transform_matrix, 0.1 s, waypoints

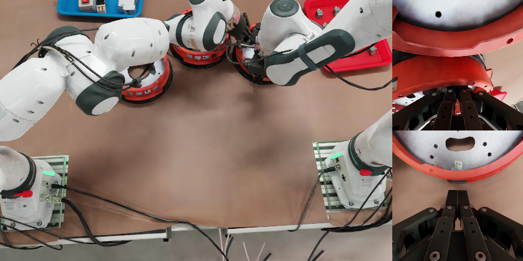R 295 -240 64, 0 1 -100, -35 -94 -1, 0. L 470 -240 50, 13 -55 -83, 96 -13 24, 0. Camera -249 8 1085, 34 -2 -94, -7 -100 0
right matrix: 0.937 -0.350 0.005 0.295 -0.350 -0.937 0.005 -0.240 0.003 -0.006 -1.000 0.064; gripper: 0.000
left matrix: 0.239 0.962 0.129 0.470 0.827 -0.132 -0.546 -0.240 -0.509 0.238 -0.828 0.050; gripper: 0.000

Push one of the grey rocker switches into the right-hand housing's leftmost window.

right matrix: 0.936 -0.352 0.001 0.294 -0.352 -0.936 0.003 -0.241 0.000 -0.003 -1.000 0.063
left matrix: 0.235 0.967 0.101 0.461 0.844 -0.151 -0.514 -0.226 -0.481 0.206 -0.852 0.026
